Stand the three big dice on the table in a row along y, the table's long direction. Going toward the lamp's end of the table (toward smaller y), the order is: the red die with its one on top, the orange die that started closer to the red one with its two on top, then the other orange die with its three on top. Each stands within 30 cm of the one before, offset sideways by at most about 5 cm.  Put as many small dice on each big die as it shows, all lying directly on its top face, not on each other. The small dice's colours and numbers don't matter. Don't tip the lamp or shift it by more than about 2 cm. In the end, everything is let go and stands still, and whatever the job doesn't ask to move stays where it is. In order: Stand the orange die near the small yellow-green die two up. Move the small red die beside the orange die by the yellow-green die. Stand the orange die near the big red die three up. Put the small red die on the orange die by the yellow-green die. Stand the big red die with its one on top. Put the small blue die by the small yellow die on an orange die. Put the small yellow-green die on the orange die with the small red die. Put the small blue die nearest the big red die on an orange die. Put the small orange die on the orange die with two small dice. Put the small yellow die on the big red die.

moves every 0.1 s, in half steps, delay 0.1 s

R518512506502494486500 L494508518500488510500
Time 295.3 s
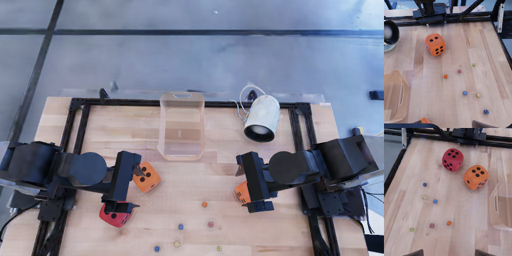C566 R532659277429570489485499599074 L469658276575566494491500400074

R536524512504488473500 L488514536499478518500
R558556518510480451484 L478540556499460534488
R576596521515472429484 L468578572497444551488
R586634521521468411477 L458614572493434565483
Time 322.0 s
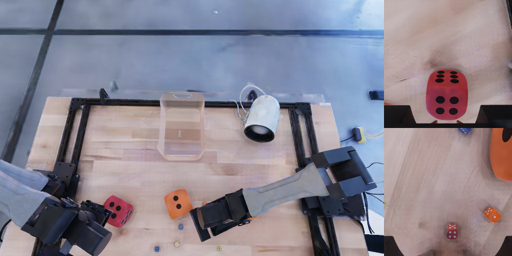C566 R532722268485599493461500592045 L437692267501600500409501541028

R439494482490502529500
R439494482490502529500
R439494482490502529500
R439494482490502529500
R439494482490502526500
R439494482490502526500
R439494482490502526500
R439494482490502526500
R439494482490502526500
R439494482490502526500
R500500500500500500500
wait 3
R493486498498500507500
R490472498494500512500
R475464494492500519500
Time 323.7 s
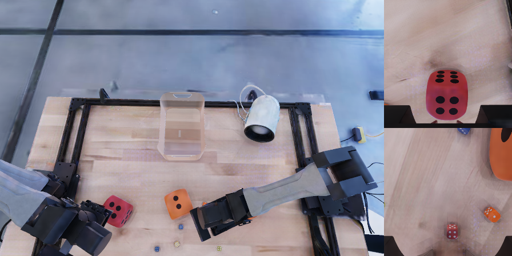C566 R532722268484598493461500592045 L437692267501600500409501541028

R461456490490500523500
R448458486490500526500
R436460484491500527500
R433466484491500527500
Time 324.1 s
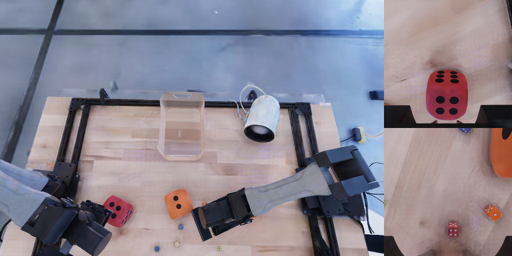C566 R532722268484598492461501592045 L437692267501600500409501541028

R429472482491500527500
R433478484490500526500
R442482488492500522500
R451486490494500518500
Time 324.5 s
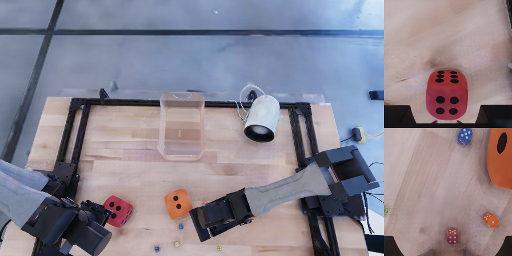C566 R529722266479597490461501592045 L437692267501600500409501541028

R455490492495500517500
R459490494496500514500
R462488494496500514500
R462488494496500514500
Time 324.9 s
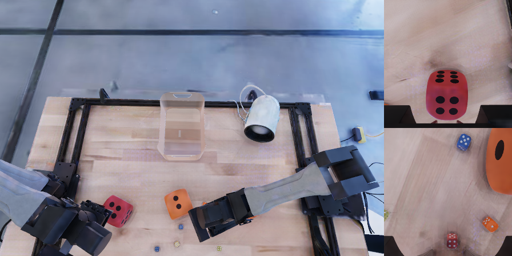C566 R528722266478597490461501592045 L437692267501600500409501541028

R462488494496500514500
R462488494496500514500
R462488494496500514500
R467490493497500512500
R481490495498500507500
R496494498
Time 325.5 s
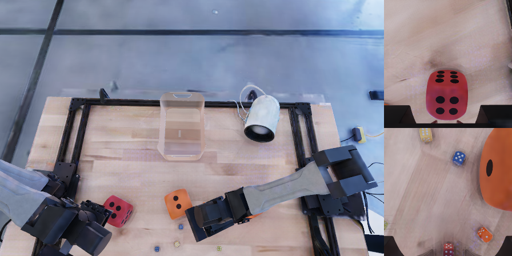C566 R523721266472595488461500592045 L437692267501600500409501541028

R507498499
R510500502
R510500502
R510500502
R508500501
R508500501
R508500501
R508500501
R508500501
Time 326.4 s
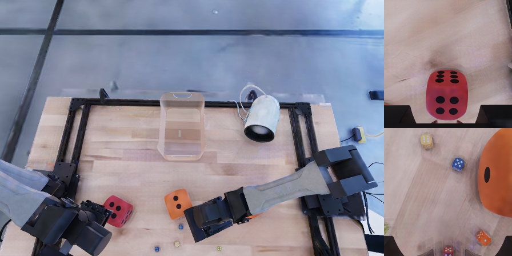C566 R522721265471595487461500592045 L437692267501600500409501541028

R508500501
R506500501
hold
hold
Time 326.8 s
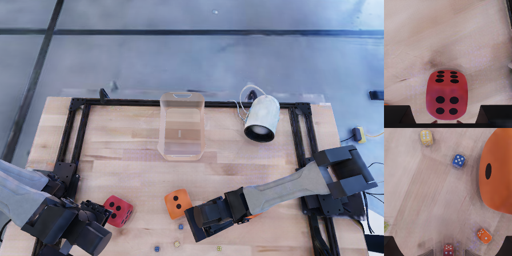C566 R523721265472595488461500592045 L437692267501600500409501541028

hold
R500500500500500500462 L496528488500502500500
R500500500500500500462 L491556479501504502500
R500498500500500500476 L491576476
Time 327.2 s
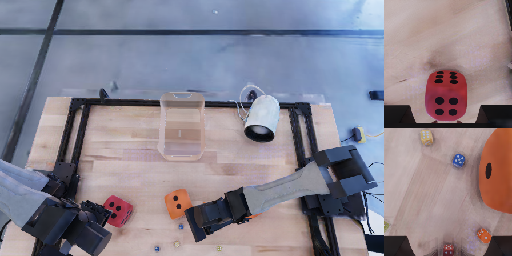C566 R523721265472595488461500592021 L436693267500600500409500542028

R500496500 L501580476
R503472500 L515556477495496491500
R507448502 L522532480493496488500
R507422502501504502500 L524522488494488489500
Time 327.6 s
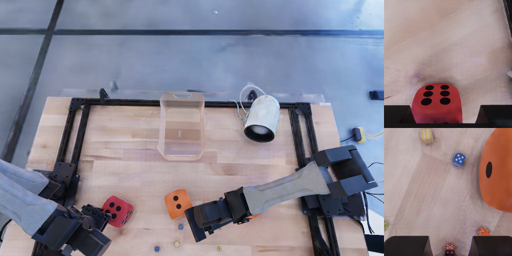C566 R524721266474596488461501592011 L433703266497600504411496545028

R498400501499506506500 L523520494492482491500
R503372503499508508500 L527518504494470492500
R516360507499512508500 L528518513495460491500
R552368517501514504500 L530518522495450491500
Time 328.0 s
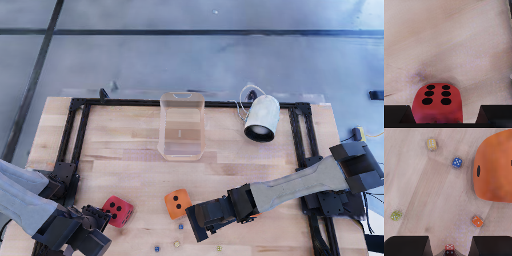C566 R525708266473596488462501592011 L433703266498600502408497540028

R581380525501516502500 L531518529497444493500
R603424533503518497500 L530520537501442494500
R618464539503518495500 L525520544503442497500
R603520535505518491500 L519520546504444499500
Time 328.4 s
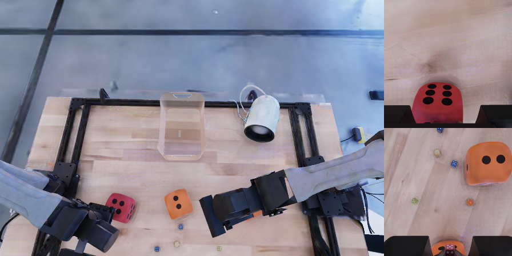C566 R534690268468594487467502594011 L436703269501600498402501518028

R574550528507516489500 L514520550506444501500
R532552518506514495500 L511522552507444502500
R504544512505512503500 L508522555507444505500
R484526505503508513500 L505522557507442505500
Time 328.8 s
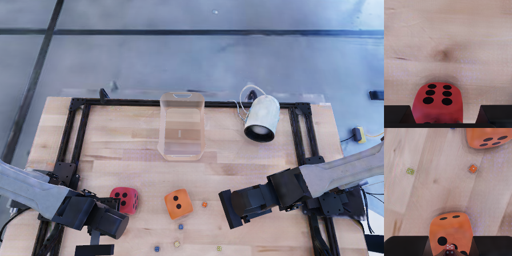C566 R548696271477597490472503596011 L439703274503600497400503494028

R474518503501508514500 L504522559506442508500
R474510503501506514500 L497524538506458508500
R476506502503506513500 L494528518508472509500
R480506503502506512500 L495526491508484509500
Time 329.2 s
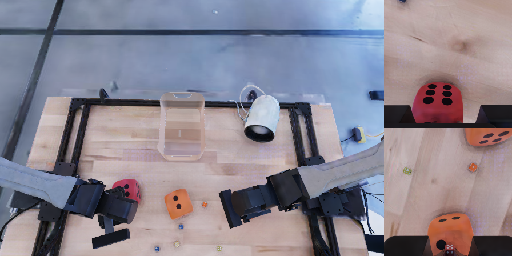C566 R548698271475596490473503596010 L441703278505600497404504472028

R484506505503506510500 L502524473508488509500
R485506504502506509500 L507524461506490508500
R485506504502504509500 L513522449502490506500
R487504503503504507500 L517530435497492505500
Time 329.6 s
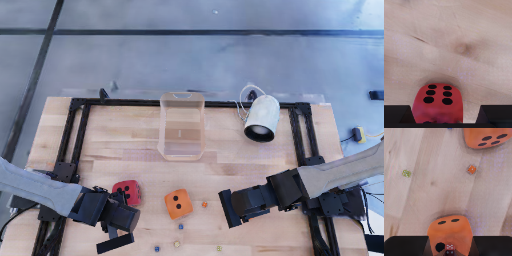C566 R547699271474596491473502596010 L442703277502600504405504469028

R490500503502504506500 L523536423491492502500
R493498501 L526546415486492501500
R497500500 L530556409482492499500
L530566409479492499500
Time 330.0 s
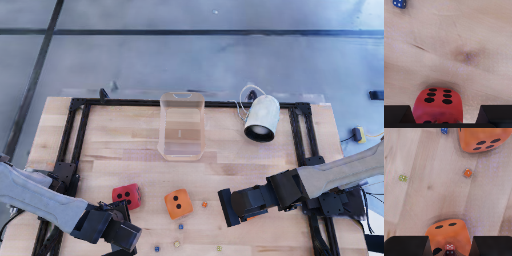C566 R545699272471595492475500597010 L444703271501599511405504469028

L530572412477492500500
L528568416478492502500
L524556427483492504500
L522494444490492500500
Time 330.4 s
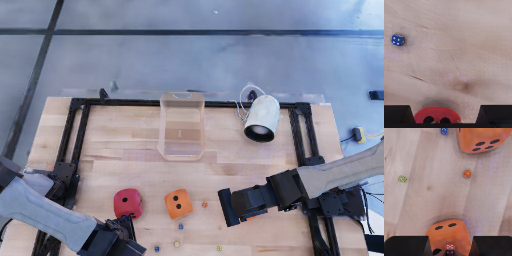C566 R545699272470595492476500597010 L446711260499600506405501469028

L532438438489494493500
L540406450488496492500
L530400473490496498500
L551406503494496505500
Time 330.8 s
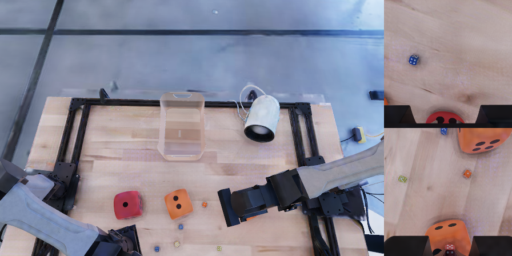C566 R545699272470595492476500597010 L453704252505600501405505468028

L578406517495498507500
L621440526494500505508
L636482532496504508508
L623542532497508512509
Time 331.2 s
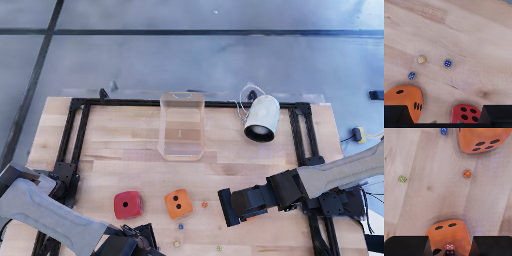C566 R545699272470595492476500597010 L469689253508600497407507465034

L614578527496510511500
L582606519495510509507
L567616510491510505505
L551608500489510499500
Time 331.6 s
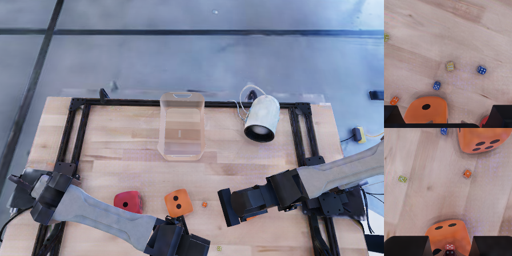C566 R545699272470595492476500597010 L486702258501600497406501467042

L545600492485508491500
L532586492488504492500
L528574493491502492500
L529556495491500492500
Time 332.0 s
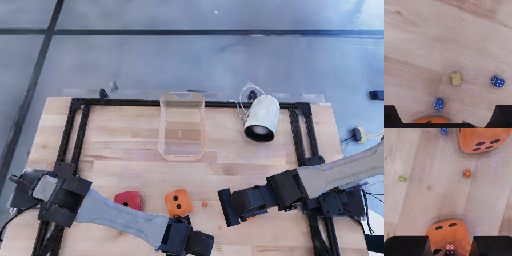C566 R545699272470595492475500597011 L488715258500600495404499470044

L525544496492500493500
L522532498493500495500
L517526499495500497500
L514524502
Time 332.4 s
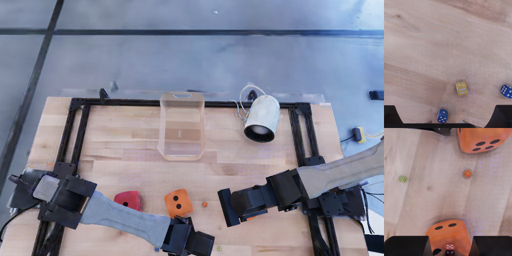C566 R545699272470595492475500597011 L490719257503600493404501471044

L510522502
L510522502
L508522504
L508520504
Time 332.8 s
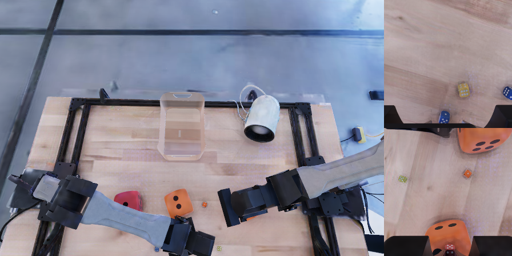C566 R545699272470595492475500597011 L491720257504600492404501471044

L505512503
L503504500
hold
hold
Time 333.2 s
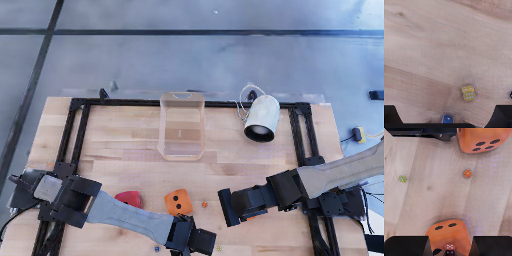C566 R545699272470595492475500597011 L492722257503600491404501471044

hold
hold
R500500500500500500513 L499498498500500500463
R500498500500500500513 L499498498500500500463
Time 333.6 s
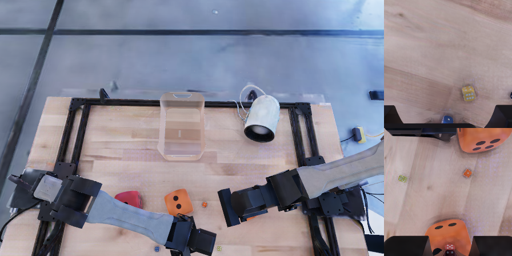C566 R546699272471595492475500597012 L492722257503600491404501471037

R500500500500500500510 L499498498500500500476
L499498498500500500494
L499498498500500500494
L499498498500500500494
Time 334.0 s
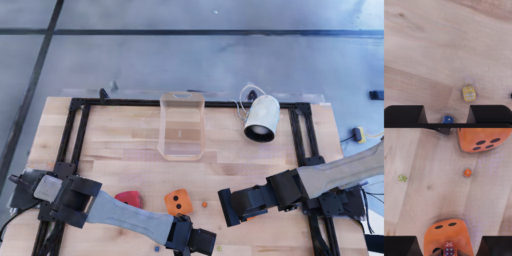C566 R546699272471595492475500597022 L492722257504600491404501471014

hold
R500484500 L497496500
R500470500 L499494498
R497442500 L497470500
R490412498 L498446501
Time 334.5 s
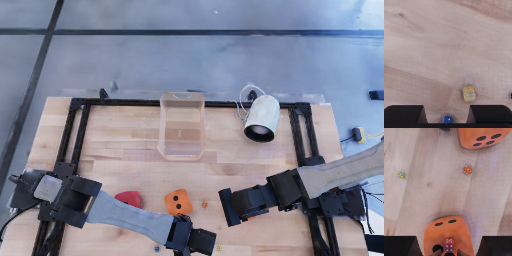C566 R547699272473596493475500597022 L492722257504600491404501471014

R498400510495506517500 L498428501500484500490
R516404523494512525500 L500412503500470500490
R558430559493522533505 L505390506499446496490
R587458586493532539505 L503378513499430496490
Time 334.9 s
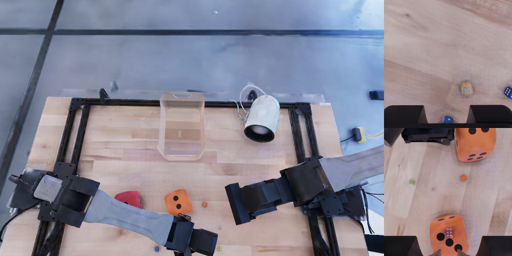C566 R548684273463592491476500597023 L491717257503600491406499465014

R585488590495534532500 L497372528500416497490
R556494570497528528500 L494368543502410499490
R514496537498514517500 L490380564503406500490
R498502520501508507500 L486392578504406502490
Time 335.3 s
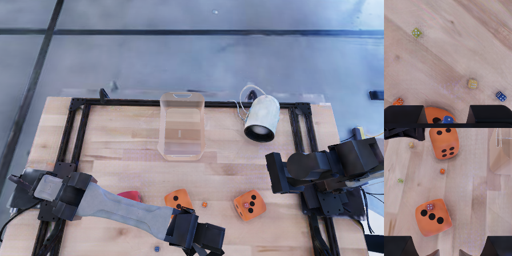C566 R562680285446584495492501600027 L494703258508599490424499435013

R489502509 L482430589505406503490
R488502504 L481458592505406503490
R488502504 L483486565505414503490
R488502504 L484502538506422501490
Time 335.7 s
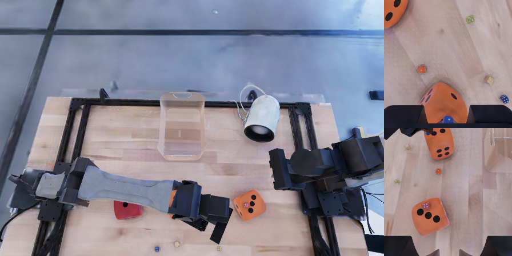C566 R563680287445584496494501600027 L493698270508599493460497409013

R487502503 L494504515506444495490
R487500503 L508498507506462488490
R488500502 L521482504506476482490
R493500503 L521480504505484483490
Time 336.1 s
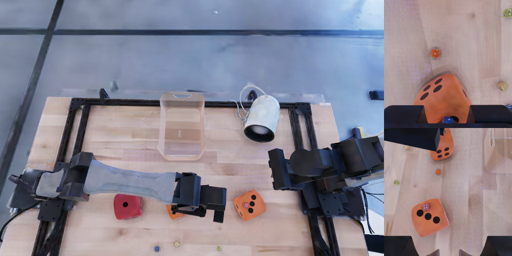C566 R562680287445583496494501600027 L489703273503600497484497401013

R497500503 L519480505504488486490
L519478505504492486490
L519478505504494486490
L518478503504494486490
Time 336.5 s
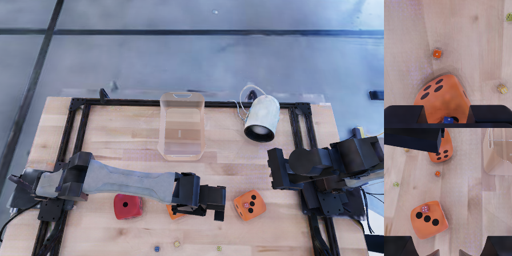C566 R561680287444583496494500600027 L490703273504600497487497401013

L519478505504494486490
L517478505506496488490
L512482506504496489490
L505486503503498495490
